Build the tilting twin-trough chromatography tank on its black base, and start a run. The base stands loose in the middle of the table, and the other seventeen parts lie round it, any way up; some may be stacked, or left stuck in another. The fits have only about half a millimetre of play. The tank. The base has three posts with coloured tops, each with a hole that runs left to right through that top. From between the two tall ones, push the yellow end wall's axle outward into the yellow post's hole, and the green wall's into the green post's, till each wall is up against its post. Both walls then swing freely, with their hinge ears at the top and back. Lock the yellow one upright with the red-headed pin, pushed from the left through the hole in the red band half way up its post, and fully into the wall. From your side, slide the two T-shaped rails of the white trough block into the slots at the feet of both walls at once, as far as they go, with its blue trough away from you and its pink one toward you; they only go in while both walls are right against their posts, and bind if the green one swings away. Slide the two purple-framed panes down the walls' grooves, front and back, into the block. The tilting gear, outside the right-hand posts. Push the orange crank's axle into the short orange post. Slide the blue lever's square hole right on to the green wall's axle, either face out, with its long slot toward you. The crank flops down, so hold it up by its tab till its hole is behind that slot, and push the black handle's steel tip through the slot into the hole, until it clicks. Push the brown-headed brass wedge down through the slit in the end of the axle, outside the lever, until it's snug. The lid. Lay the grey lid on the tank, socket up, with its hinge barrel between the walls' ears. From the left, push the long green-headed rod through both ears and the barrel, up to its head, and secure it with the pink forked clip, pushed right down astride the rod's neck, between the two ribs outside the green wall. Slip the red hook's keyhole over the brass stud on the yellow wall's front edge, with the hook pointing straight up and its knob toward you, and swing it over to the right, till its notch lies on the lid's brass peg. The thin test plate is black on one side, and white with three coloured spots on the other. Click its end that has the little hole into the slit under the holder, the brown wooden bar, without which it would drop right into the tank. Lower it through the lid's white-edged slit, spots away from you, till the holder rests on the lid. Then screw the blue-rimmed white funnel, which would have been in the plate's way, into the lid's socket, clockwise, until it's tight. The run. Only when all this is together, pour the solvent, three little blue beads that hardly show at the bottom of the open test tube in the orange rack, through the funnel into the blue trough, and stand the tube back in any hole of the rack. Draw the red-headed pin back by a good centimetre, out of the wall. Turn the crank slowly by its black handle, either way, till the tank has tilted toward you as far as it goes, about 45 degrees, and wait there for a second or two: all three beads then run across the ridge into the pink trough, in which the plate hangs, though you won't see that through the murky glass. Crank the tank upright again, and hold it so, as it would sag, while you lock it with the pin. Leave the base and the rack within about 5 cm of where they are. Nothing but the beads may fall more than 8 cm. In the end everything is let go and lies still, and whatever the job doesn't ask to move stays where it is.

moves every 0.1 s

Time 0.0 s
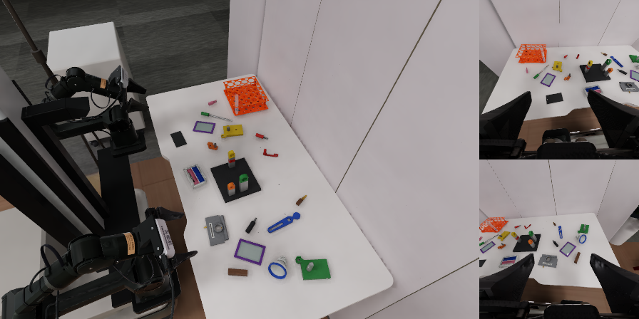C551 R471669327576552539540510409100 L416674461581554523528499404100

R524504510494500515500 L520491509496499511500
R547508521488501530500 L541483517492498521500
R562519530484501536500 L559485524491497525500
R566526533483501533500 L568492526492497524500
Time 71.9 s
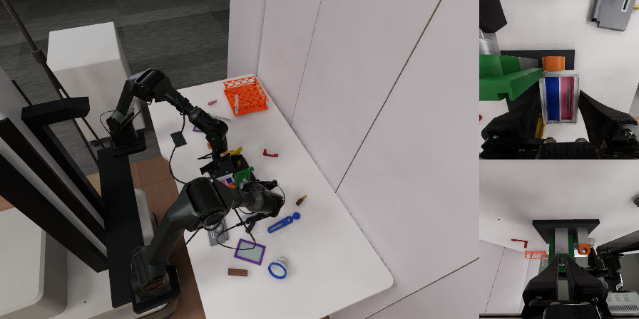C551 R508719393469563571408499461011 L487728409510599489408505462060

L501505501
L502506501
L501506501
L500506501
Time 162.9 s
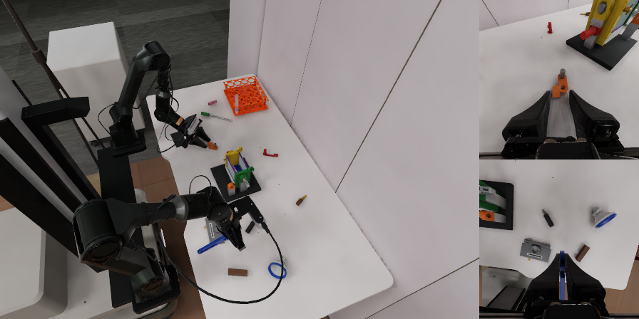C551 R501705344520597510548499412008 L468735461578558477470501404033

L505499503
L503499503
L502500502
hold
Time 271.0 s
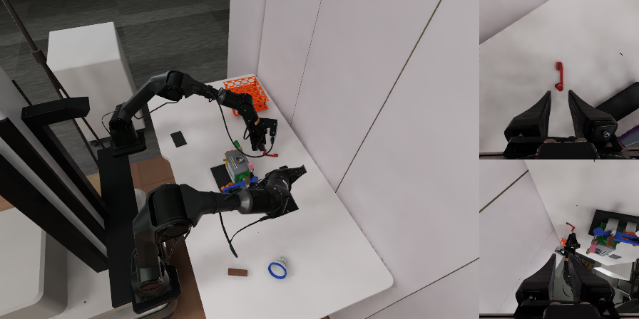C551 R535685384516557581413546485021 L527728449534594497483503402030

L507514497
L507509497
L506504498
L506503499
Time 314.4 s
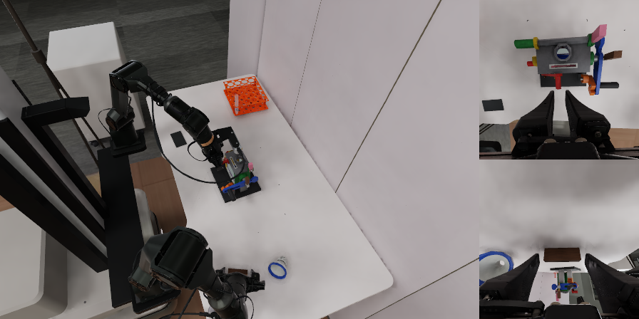C551 R499735322503576565400498507075 L483702411522596518536509407019

R500499499500500499460
R500499499500500499460
R500499500500500500460
R500499500500500500460
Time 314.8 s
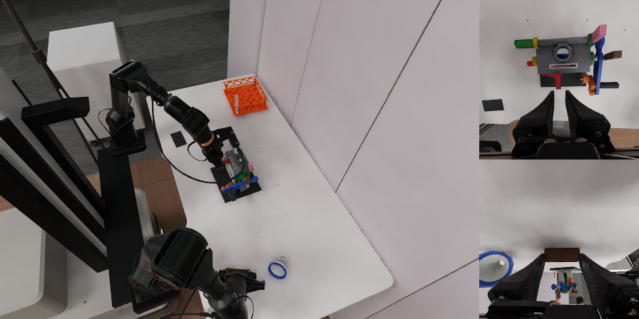C551 R499735322503576565400498507062 L483702411522596518536509407019

R500499500500500500460
hold
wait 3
L500494526501512501540
L500488551502525502540
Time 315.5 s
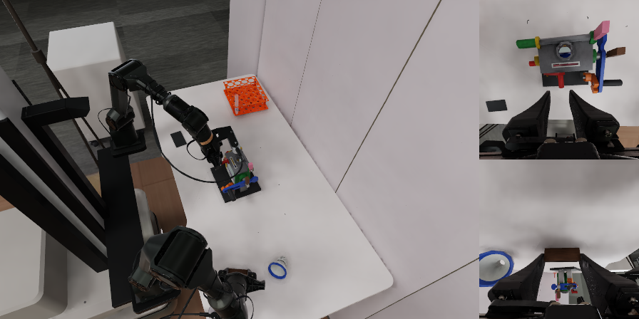C551 R499735322503576565400498507061 L482701414521596518530511405043

L494492571504536504537
L491498576505540504517
L480509572506542506506
L474517568506542506500
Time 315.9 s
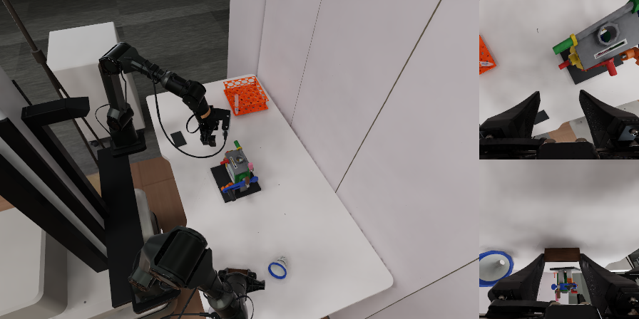C551 R499735322503576565400498507061 L477701441520597514487517402069

L466523561505542507500
L461527557505541507500
L455531550504539508500
L451534545503537508500
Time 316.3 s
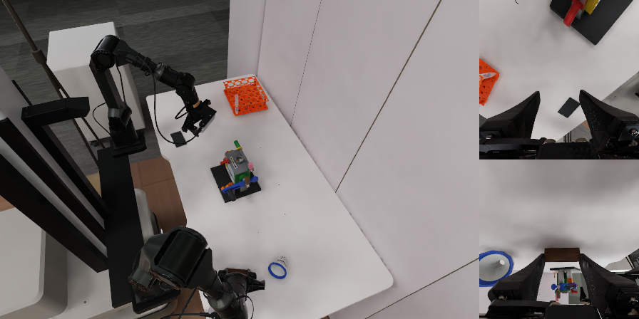C551 R499735322503576565400498507061 L464709458515598510448517416069

L447536536501535508500
L443537530499535509500
L440538521497532510500
L437538514495531511500
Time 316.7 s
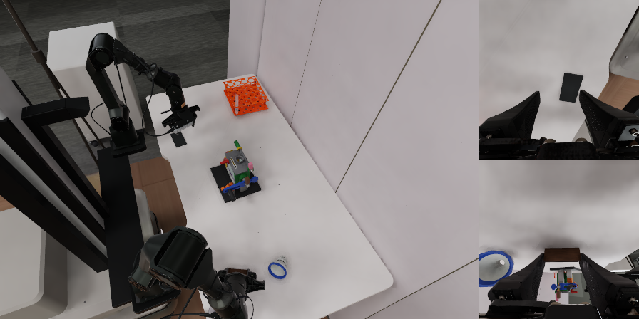C551 R499735322503576565400498507061 L441722470504600504416505446069

L459525507496520506500
L481512503498510502500
L499503502
L503501501
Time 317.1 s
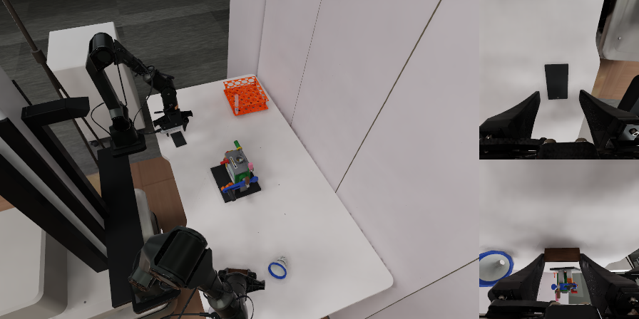C551 R499735322503576565400498507061 L433727471500600501409501458069

L502501501
L502501501
hold
hold
L500509500
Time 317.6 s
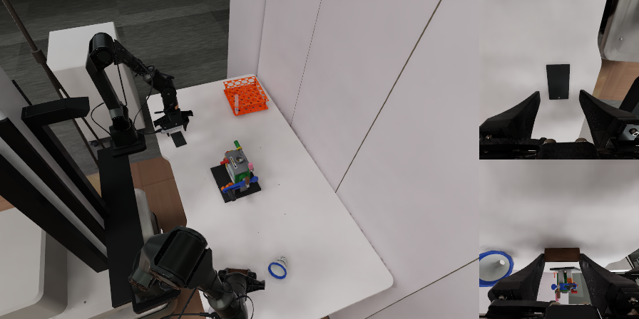C551 R499735322503576565400498507061 L433727471501600501409502458069

L500515500
L500519500
L499518500
L499515500
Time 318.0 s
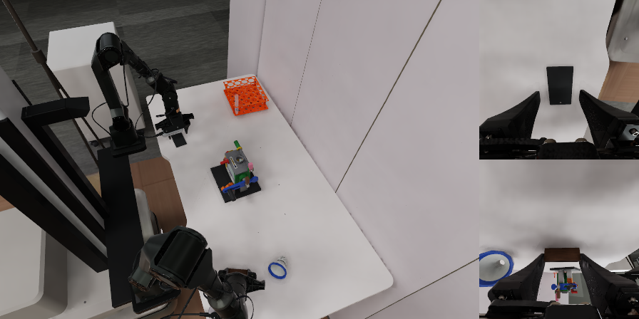C551 R499735322503576565400498507061 L434731471502600501410502457069

L498510499
L498509499
L498510499
L497511499
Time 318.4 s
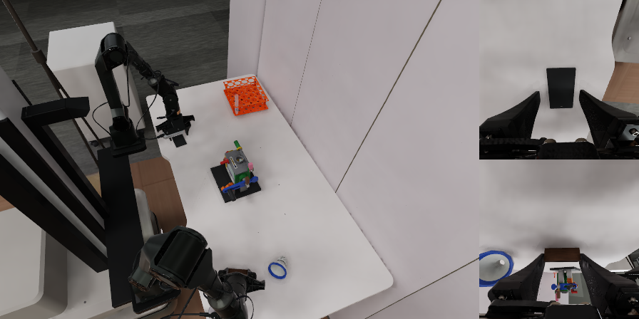C551 R499735322503576565400498507061 L434734471502600501410502457069

L497511498
L498509499
L497507499
L497504499
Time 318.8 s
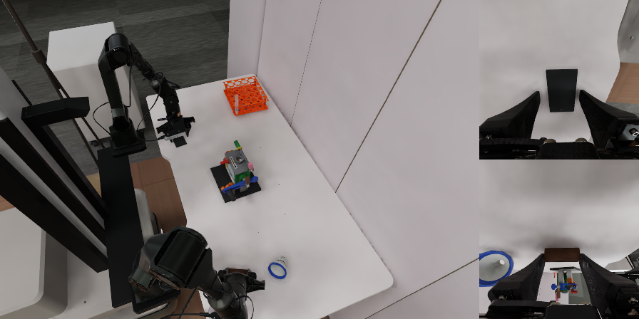C551 R499735322503576565400498507061 L434736471502600501410503457069

L497503498
L497503498
L497502498
L497502499
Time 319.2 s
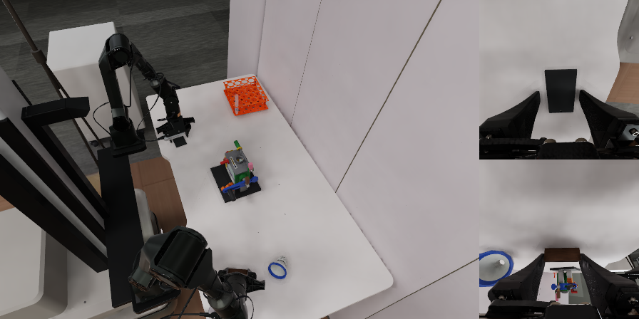C551 R499735322503576565400498507061 L434737471502600501410502457069

L498501499
hold
hold
L500500500500500499460
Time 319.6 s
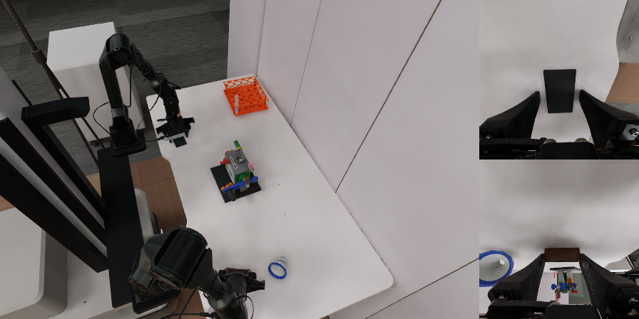C551 R499735322503576565400498507061 L434737471501600501410501457069

L500500500500500499460
L500500500500500499460
L500500500500500500460
L500500500500500500460
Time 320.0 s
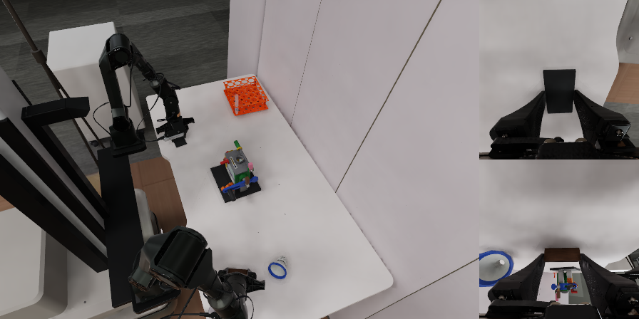C551 R499735322503576565400498507061 L434737471501600501410501457049

L500500500500500500460
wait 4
R501489500500500499490 L500489501
R502478499499499499490 L500478501500499500490
R513471501493489492490 L506478500497484499490
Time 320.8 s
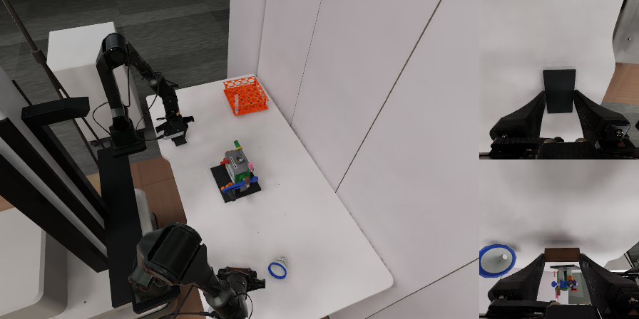C551 R500731321504576564400500505061 L434734471502600501410502456049

R524470502487479485490 L512483500494470500490
R533472508483469480490 L519490501491457499490
R536474513481464479490 L523493501490451499490
R537475521480462478490 L524495502489449500490
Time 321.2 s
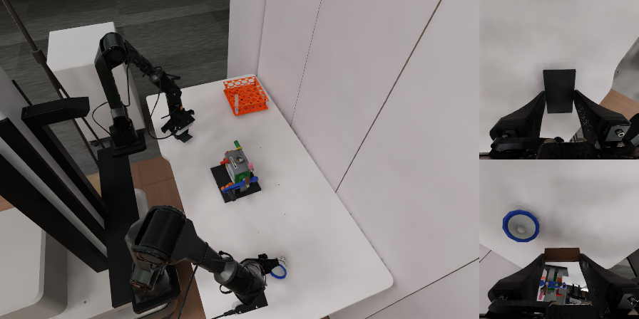C551 R511722324501586551407519470061 L439731471505600494439498421049

R538475526479461478490 L524496502488449502490
R540473534480461476490 L526496503487449502490
R542472539480462475490 L527496504486449502490
R541470548482462473490 L528495505485449502490
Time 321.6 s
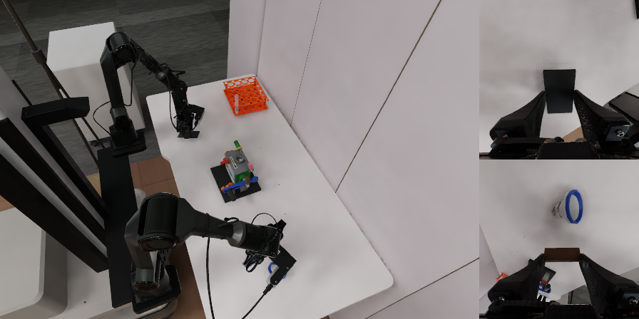C551 R523712337503595532437527427061 L447731472510598484491485401049

R540469555483463473490 L529494506485450502490
R534470562485464473490 L531493508484450502490
R530473566486465474490 L532492510483451502490
R522477570488467476490 L533492512481451502490
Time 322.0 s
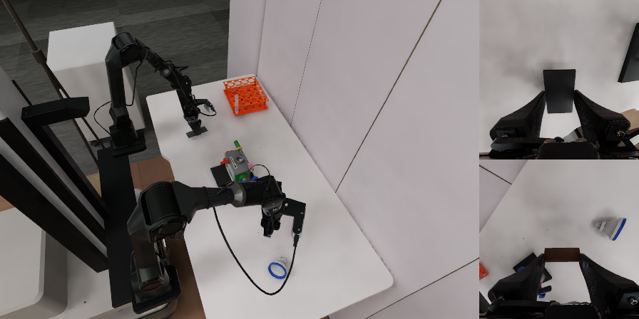C551 R533702358518596520480524405061 L456730475519595476545470416049

R518479573489469476490 L533491514480451502490
R510482576491471477490 L534490516479452502490
R505483578492472478490 L534488518478452501490
R498486579494473479490 L527488511482463500490
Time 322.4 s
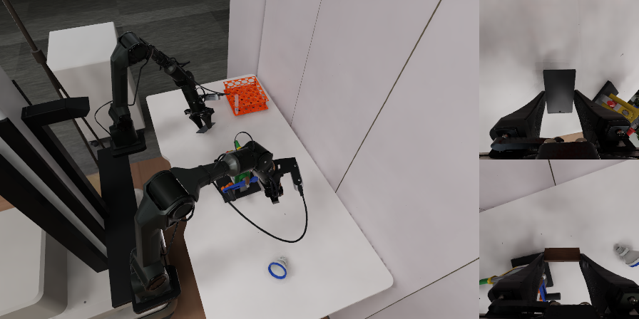C551 R534695383533593518518512402061 L466728480531590470581458460049

R493488580495473480490 L520489504486473500490
R486492580496474481490 L512492499492486500490
R481494580496474482490 L508494498496494499490
R475497578497475482490 L505495499
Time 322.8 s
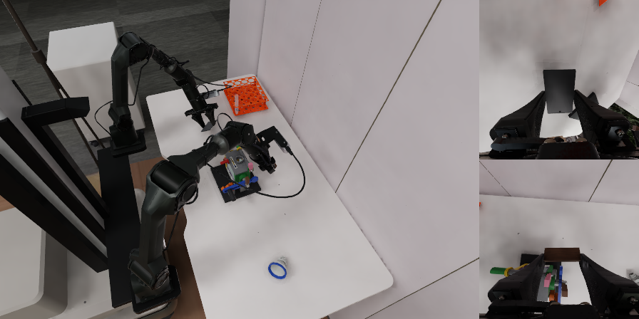C551 R529693405542588521544501410061 L469727481537588469588456479049

R470499576497476483490 L505495499
R464502573498476484490 L504496499
R460504571498476485490 L504496499
R455508568498477485490 L503496499
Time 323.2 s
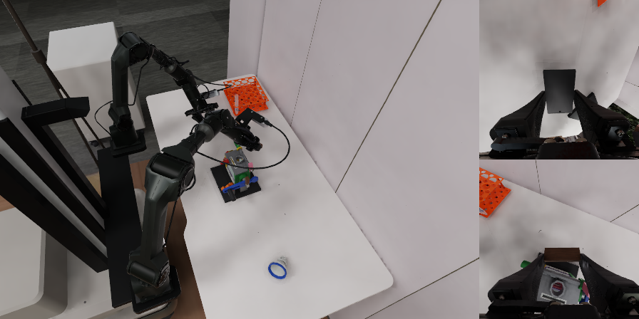C551 R517695427549582528565487425061 L469727481537588469587456480049

R452510566499477485490 L503497499
R447513562499477486490 L502498499
R444515559499478487490 L501498499
R442519554499478488490
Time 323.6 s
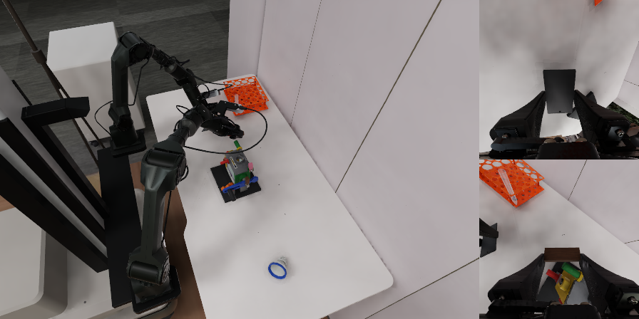C551 R497701448553576538579471446061 L470726481537587469587455479049

R439522551498478488490
R438528545498479489490
R438533540497479490490
R439541532496480491490
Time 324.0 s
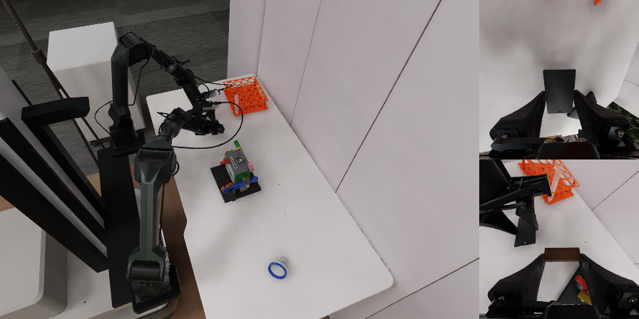C551 R477711460553572545585459466061 L470726481537587468587455479049

R442547527495481491490
R460533519497487494490
R478516513500492497490
R493501509502496500490
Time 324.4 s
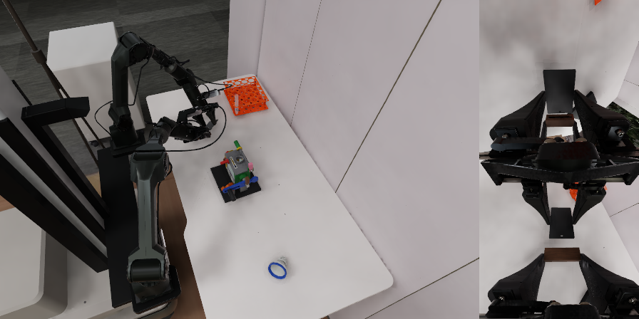C551 R464722464552572547585452480061 L470726481537587468587455479049

R498495508503498500490
R499496508503498500490
R499496507503498500490
R500498506
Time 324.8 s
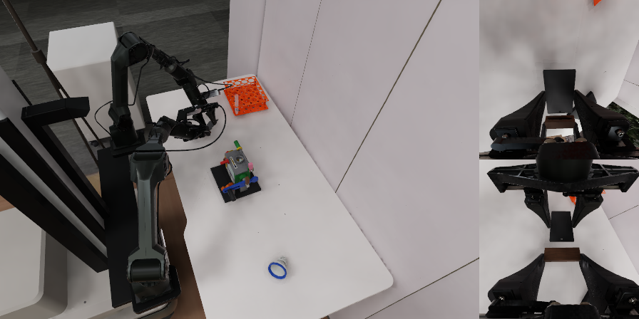C551 R464721466551570549585452480061 L470726481538587469587455479049

R499500504
hold
hold
R501502499
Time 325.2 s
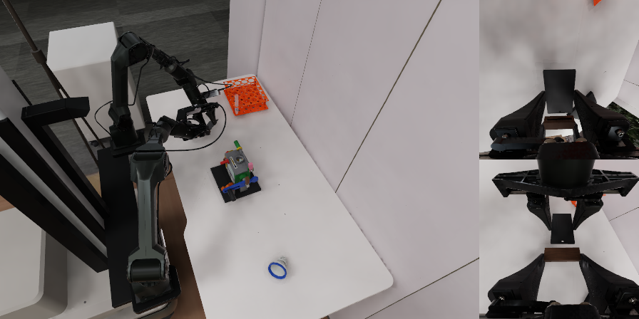C551 R463721466551570550586452480061 L470726481538587469587455479049

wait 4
L498499498
L496498497500499500490
L494497495501499500490
L495498496
